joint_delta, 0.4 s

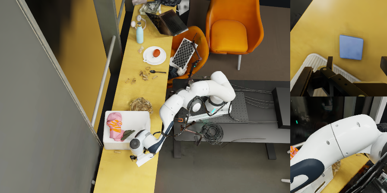R joints 24 65 28 -54 -27 110 101, 592 495 99, -7 0 -100, 79 60 -6, 78. Camera 509 979 2082, 3 -45 -89, -100 -7 -1

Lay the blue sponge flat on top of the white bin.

R509533485503501535533501
